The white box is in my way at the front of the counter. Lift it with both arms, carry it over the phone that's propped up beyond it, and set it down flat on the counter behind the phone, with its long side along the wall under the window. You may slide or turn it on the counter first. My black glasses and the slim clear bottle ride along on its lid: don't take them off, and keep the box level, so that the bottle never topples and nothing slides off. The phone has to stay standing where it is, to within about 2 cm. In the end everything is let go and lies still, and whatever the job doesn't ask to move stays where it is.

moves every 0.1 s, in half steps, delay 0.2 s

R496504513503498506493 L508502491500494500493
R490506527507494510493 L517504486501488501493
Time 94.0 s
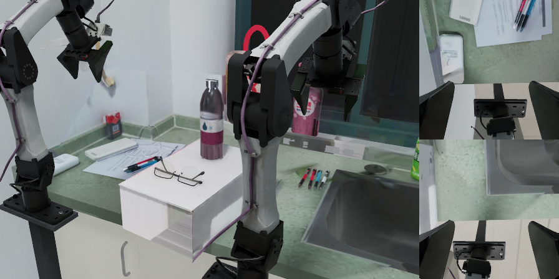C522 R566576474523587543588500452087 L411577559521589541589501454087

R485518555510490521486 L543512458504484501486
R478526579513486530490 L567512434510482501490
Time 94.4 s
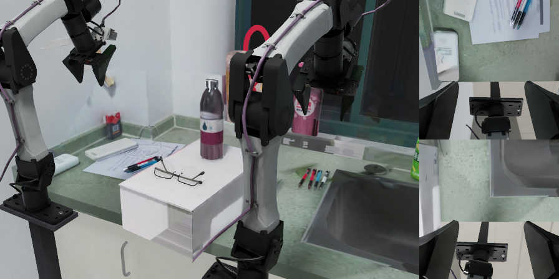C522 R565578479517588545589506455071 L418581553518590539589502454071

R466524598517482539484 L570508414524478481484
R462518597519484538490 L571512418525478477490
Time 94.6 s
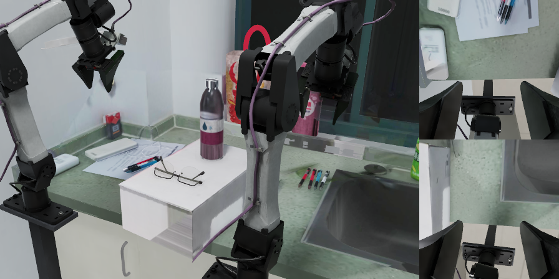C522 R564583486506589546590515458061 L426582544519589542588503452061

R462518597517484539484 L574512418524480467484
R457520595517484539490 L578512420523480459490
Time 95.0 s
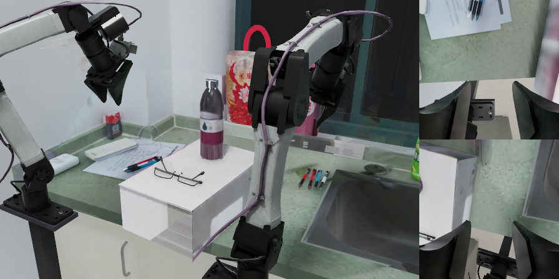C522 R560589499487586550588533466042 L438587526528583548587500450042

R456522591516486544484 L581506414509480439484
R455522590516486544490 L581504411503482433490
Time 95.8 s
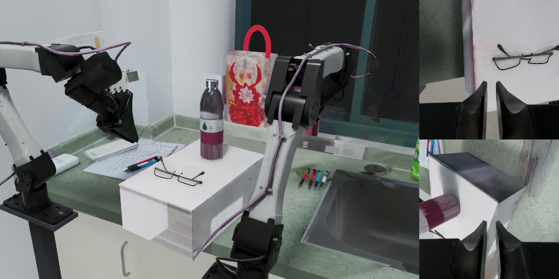C522 R550604523451570551573566480004 L458600488564562546576462447004

R440548547496488547500 L521550404478492454500
R438552540492488545500 L510564409481494462500
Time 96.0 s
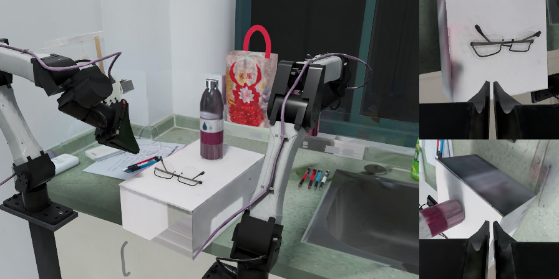C522 R547609527443566549567572482004 L460603478571557541570451448004

R442550528489490540500 L498566431485496472500
R446544518488492536500 L491564446491496477500
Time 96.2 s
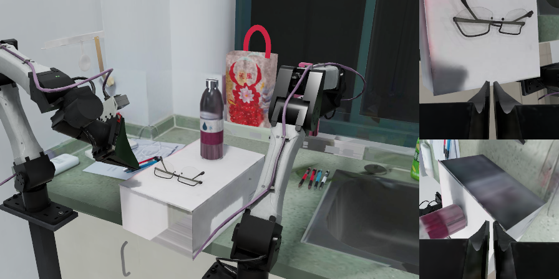C522 R544615531436561546561577482004 L459610470575554538565445448004

R455530509489494531500 L487552468496496485500
R462526505489496528500 L487546479500498489500
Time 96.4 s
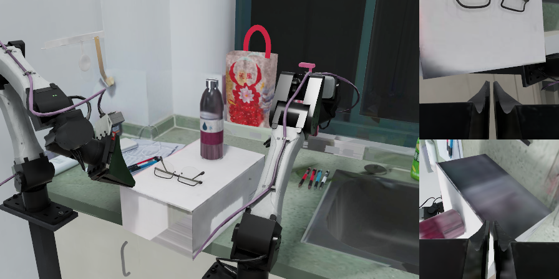C522 R540620532431559542556580481004 L458617464578552535563442448004

R467518502490498524500 L490530493501498490500
R473514502492498520500 L493520502506498491500
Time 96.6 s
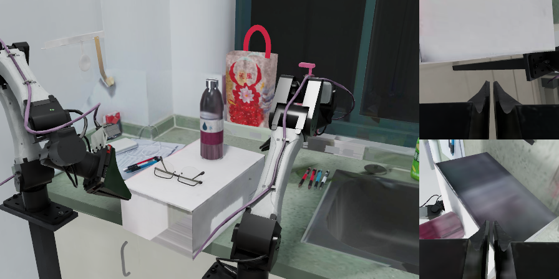C522 R538623533428557540553582480004 L456622461578552534562442447004

R476506499492500517500 L497506506504496493500
R479504496492500517500 L502500507504496493500
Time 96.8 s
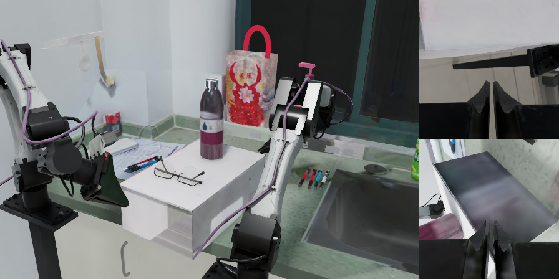C522 R538624533427556540552583480004 L455625461579552533561441447004

R482504496492500517500 L503498508504496493500
R480504495492500517500 L503498508506496494500
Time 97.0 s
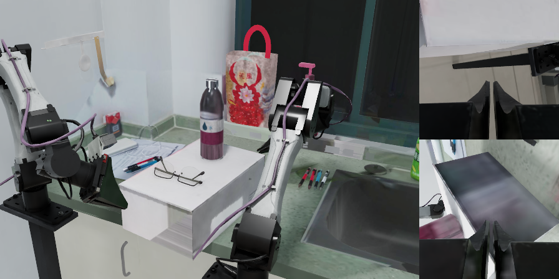C522 R537624534427556540552583480004 L455625460579551533561441447004

R480504495492500517500 L502498510506496494500
R482504493492498517500 L502498510506496494500
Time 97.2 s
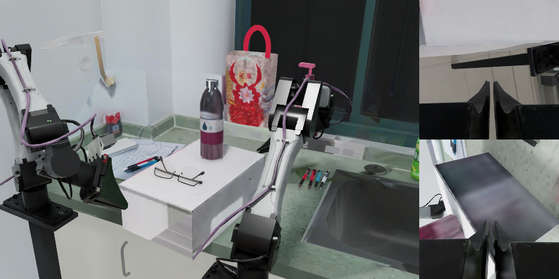C522 R537624534427555540552583480004 L455625460579551533561441447004

R482504493490498516500 L502496510506496494500
R482504493490498516500 L502498510506496494500
R482502493492500514500 L500498511506496494500
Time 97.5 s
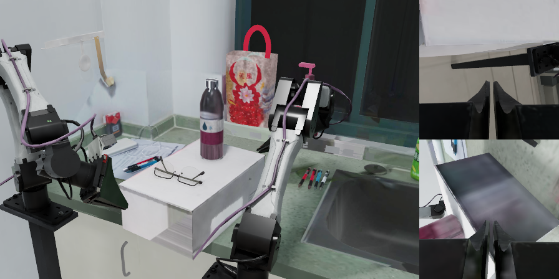C522 R537624534427555540551583479004 L455625460579551533560440447004

R482498493493500516500 L500498511506496494500
R482496493493500516500 L500498511507496496500
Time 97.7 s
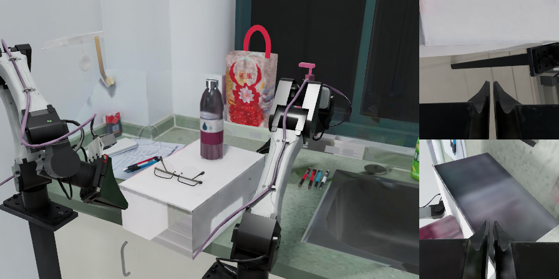C522 R537625534427555540551583479004 L455625460579551533560440447004

R482496493493498516500 L502498510507496496500
R482496493492498514500 L500496508507496496500
R482498493492498514500 L500496508506496494500
R482496493492500514500 L500496508506496494500
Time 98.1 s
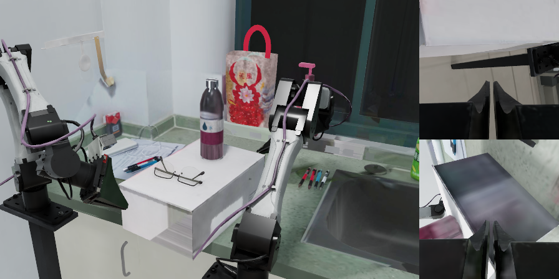C522 R537625534427555540551583479004 L455625460579551533561441447004

R482496493492500514500 L500496511506496494500
R482498493492498514500 L500496511507496496500
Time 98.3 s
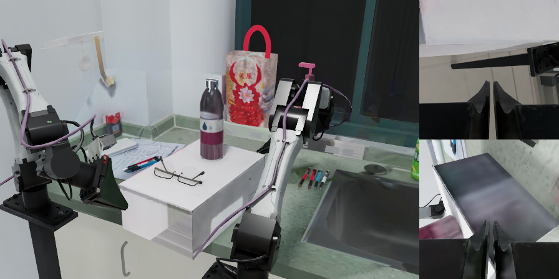C522 R537625534427555540551583479004 L455625460579551533560440447004

R482498493493498513500 L500496511507496496500
R482496493493498513500 L500496511507496496500
R482496493492500514500 L500496511507496496500
R482498493492500514500 L500496511507496496500
R482496493492498514500 L499498510506496497500
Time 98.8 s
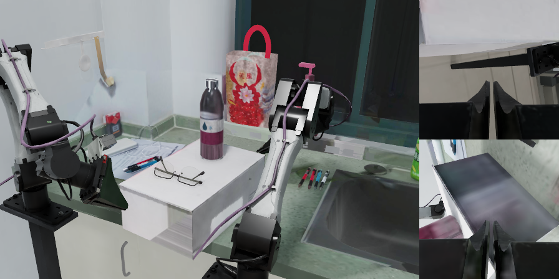C522 R537625534427555540551583479004 L455625460580550534560440447004

R482498493493498513500 L500498508
R482496493493498513500 L499500507
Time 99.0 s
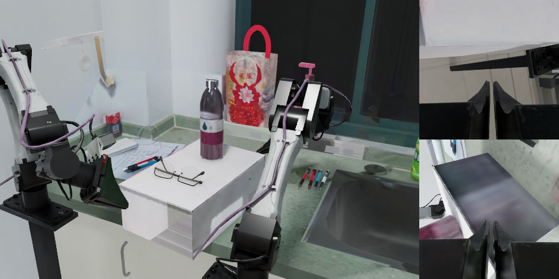C522 R537625534427555540551583479004 L455625460580549535560439448004

R482498493492500514500 L499500504
R482496493492500514500 L499500504
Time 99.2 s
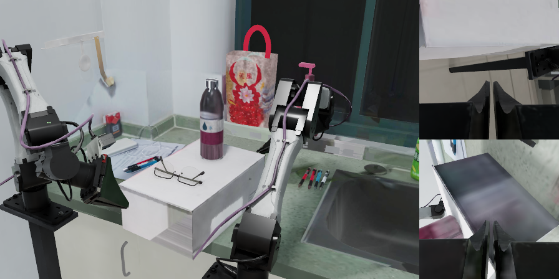C522 R537625534427555540551583479004 L455624461580549535560439448004

R462510491486496520500 L510508510507496504500
R440524487481492526500 L520516517511490508500
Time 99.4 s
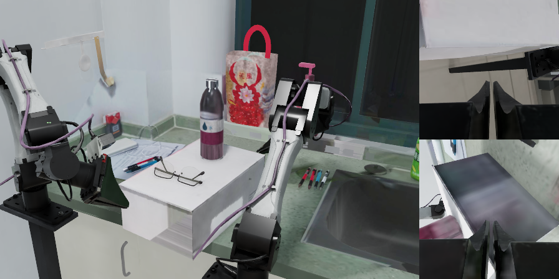C522 R537625534427555540551583479004 L455624461580548535560439448004

R429534484476488527500 L530522521514486511500
R426542481473488527500 L538516524513482510500
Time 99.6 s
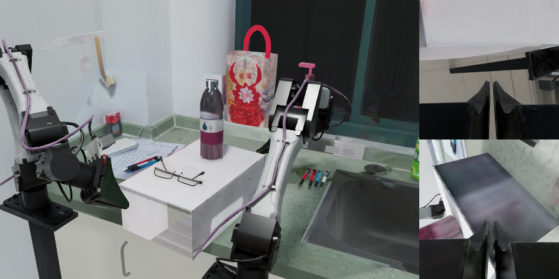C522 R536625534426555539551584479004 L455627461579549537561442447004

R436534477473490524500 L536504521507484507500
R447518474476494522500 L529500522504486504500
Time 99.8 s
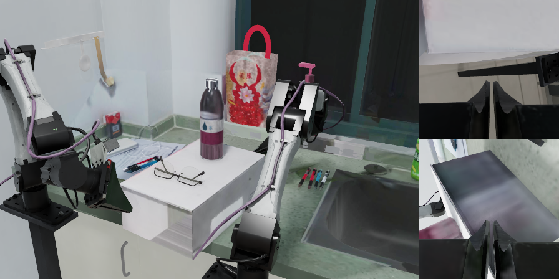C522 R531629534423554534549584479004 L458629463575550543566446447004

R450498465473496524500 L523490528506486500500
R446486455469496526500 L523482534508486494500
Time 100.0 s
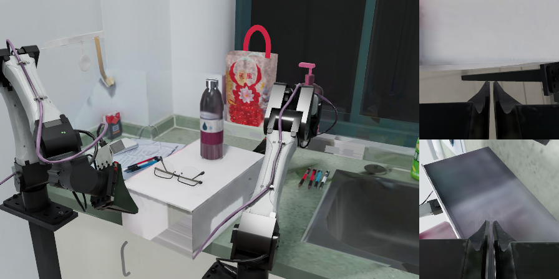C522 R528631534422554531549584478004 L460630464573550546568447449004

R444480448464496526500 L518476542515486493500
R441478440457496527500 L513474549521486493500
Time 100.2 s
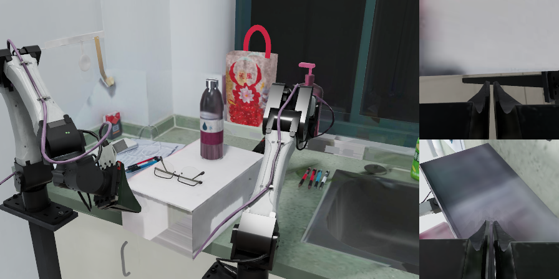C522 R526632533420553529548585476004 L462630466572549549569448451004

R438476434452494529500 L511472552521486493500
R434474430448494530500 L511470558525484491500
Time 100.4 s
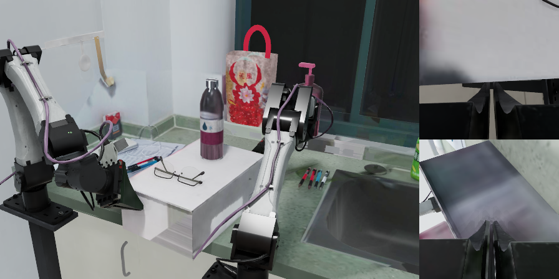C522 R526632532420553529547585476004 L462630467572548550570448451004

R434474430449494529500 L509470556525484491500
R435474432449494529500 L511470555524484493500
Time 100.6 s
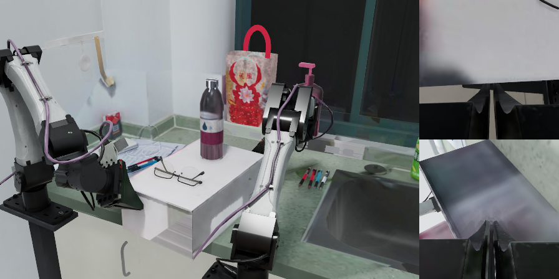C522 R525632532420553528547585475004 L462630468572548551570448451004

R435474432449494529500 L509470554524484493500
R435474432449494529500 L509470554524484493500
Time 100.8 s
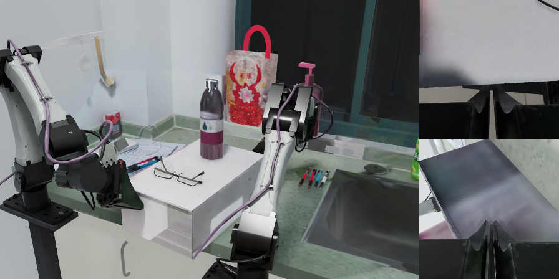C522 R525632532420553528547585475004 L462630468572548551570448451004

R435474432449494529500 L509470554524486493500
R435474432449494529500 L509470554524486493500
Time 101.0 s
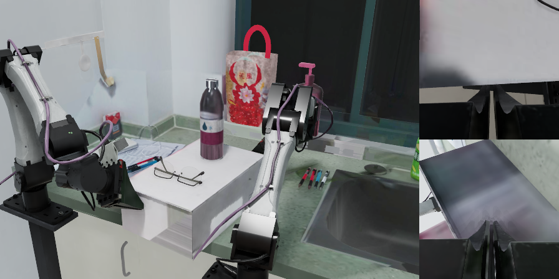C522 R525632532420553528547585475004 L462630468571548551570448451004

R437474433449494529500 L509470554524486493500
R435474432449494529500 L509470554523486491500
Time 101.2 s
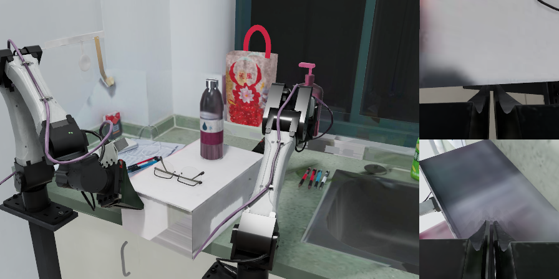C522 R525632532420553528547585475004 L462630468571548551570448451004

R438468426448496528500 L504470562523484494500
R440462422444498526500 L500470569521484495500
R452462414442504525500 L491476575517484500500
R465460410441508521500 L483480578513484504500
R475462400438516521500 L478482585509484506500
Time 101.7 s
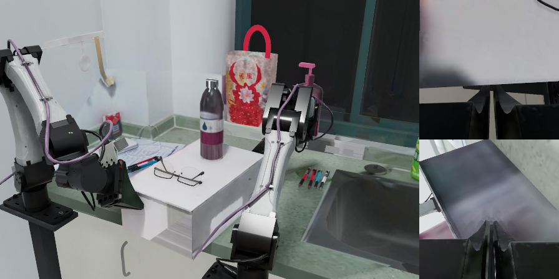C522 R525632532420553529546585473004 L462630468571549551570448451004

R480464397437520519500 L480482589507482504500
R484464393435526521500 L484478596500478500500
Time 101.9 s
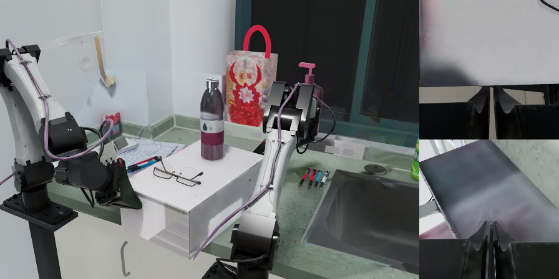C522 R527632529421554529545583467004 L460630469570553548571448453004

R484464390437530522500 L491474601493474496500
R480464389438534526500 L501464599486468489500
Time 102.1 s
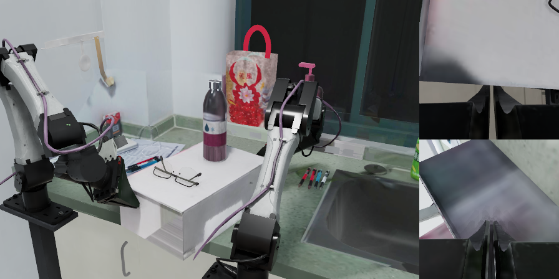C522 R531632525424556532543581459004 L458630471568557546573448457004

R473464387441536529500 L514458595481466482500
R463464392444536532500 L532446587474464472500
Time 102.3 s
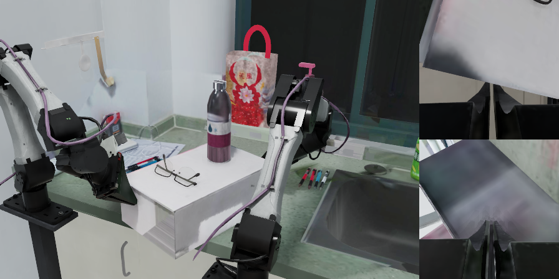C522 R535633520428559537539578451004 L456630476564562545577448463004

R456462396448534536500 L549434579467464459500
R449462400452534537500 L567416574461464448500
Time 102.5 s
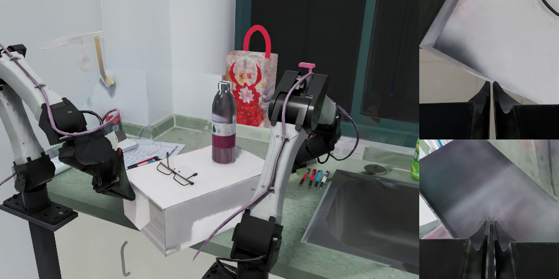C522 R539633515433562542534575443004 L454631482559567545580448471003

R444462400457534542500 L586398567457464436500
R439462405461536543500 L601382562455468423500
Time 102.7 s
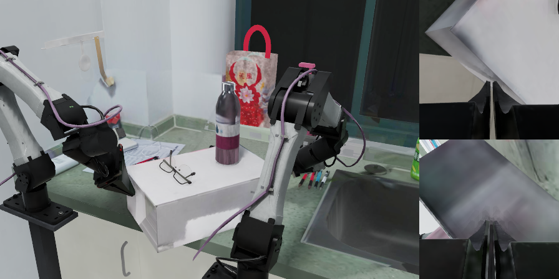C522 R541633510438564546528572437004 L453631488555571545583447482003

R435462409467536546500 L615366559455472411500
R431462416472534546500 L625354558455478403500
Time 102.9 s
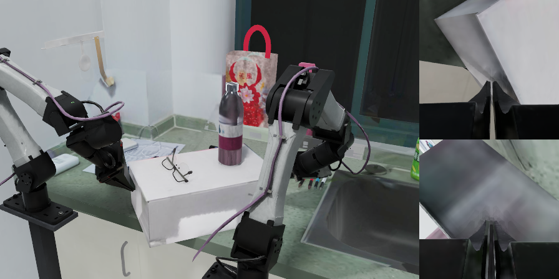C522 R543634505444566550520570431004 L452632495551574545584445495002

R428462422479534547500 L632342556459482396500
R424462429485532547500 L638338553463490392500
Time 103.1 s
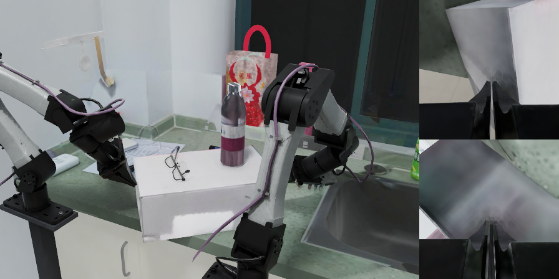C522 R544634500450567555512568428004 L452632501549575544582443508002

R420462433489530548500 L642332552466498389500
R416462437494526550500 L644336550470506390500
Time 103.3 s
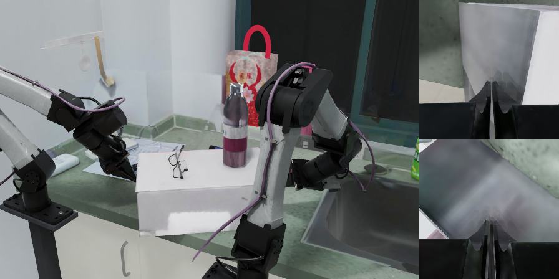C522 R545634496456567559504567426004 L453632508548576543577439520002

R413462443499524550500 L643338548476514390500
R412462450506522548500 L643342542482522393500
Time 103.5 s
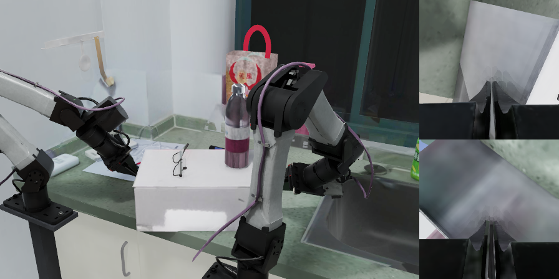C522 R544634492462568563496567426004 L454633515550576543570436532002

R410462455511518547500 L640346534486532394500
R406462462516512546500 L633356529489540397500
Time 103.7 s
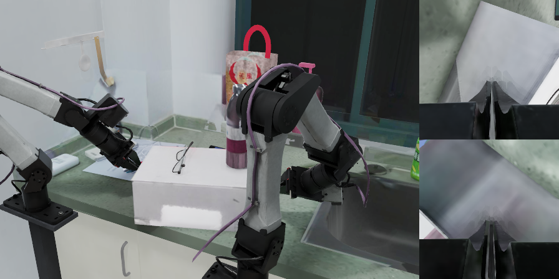C522 R543634488468567567488568427004 L456633522552574543561433541002

R405462466522508544500 L628366524492546403500
R405460474525500544500 L622370515496550410500
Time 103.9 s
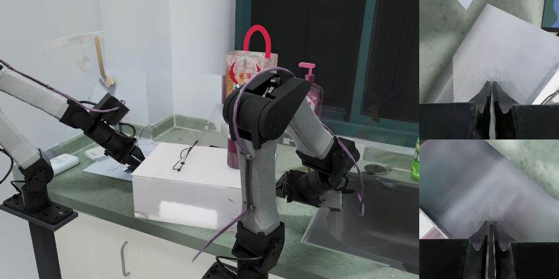C522 R542634486474565571482569430004 L459634529556571542553430548002

R405460477526494539500 L616374504500554417500
R409458484526488539500 L607380490503556425500
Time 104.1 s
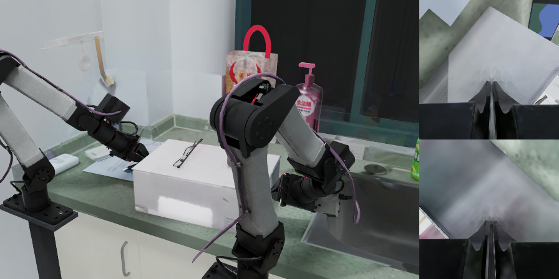C522 R539634483478562575477571434004 L462635536562567540545427552003

R411458486526482536500 L599384482506556431500
R415458490523478534500 L590388471506554439500
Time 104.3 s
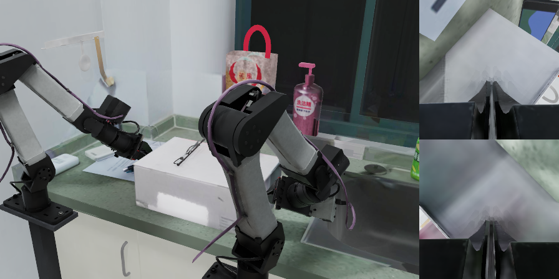C522 R537634482480560578473573437004 L464635540567564539539426554003

R419460491522474532500 L582392462506552445500
R436462497519478524500 L569404461506546456500
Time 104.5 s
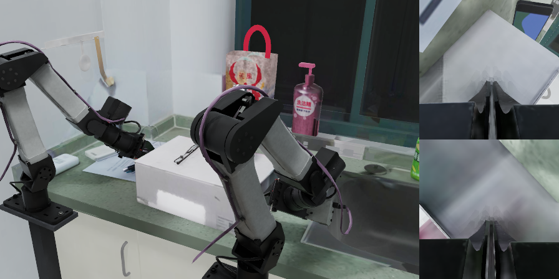C522 R536634481481558579471574439004 L466636543570561538536425555003

R453464502517482517500 L559418460505540463500
R475468506517488508500 L545432474507530470500
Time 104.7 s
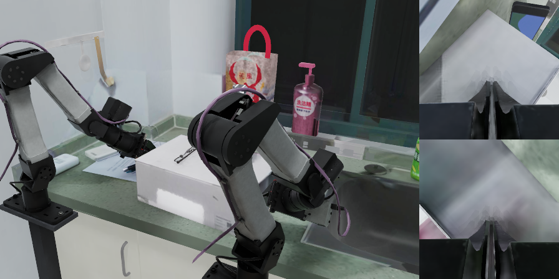C522 R535634481481558579470574439004 L466636544571560537535424555003

R494470511516492498500 L532446490508520477500
R510472510520494494500 L517446503511516477500
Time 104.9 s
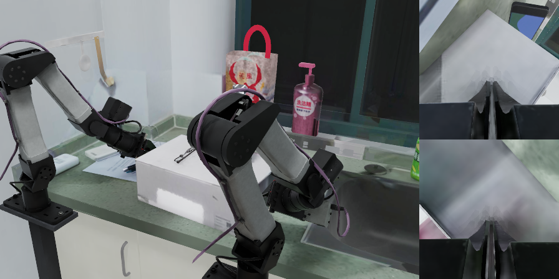C522 R535634481481558579470574439004 L466636544571560537535424555003

R526472508521494490500 L503450514514510480500
R540470514525496488515 L492450509515512476516
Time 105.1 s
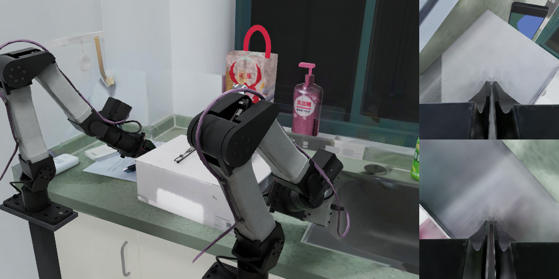C522 R536634481482557580471574440004 L466636544571560537535424555003

R550472518527496487515 L480452503518514476516
R554474530528498485528 L473460488518514476528
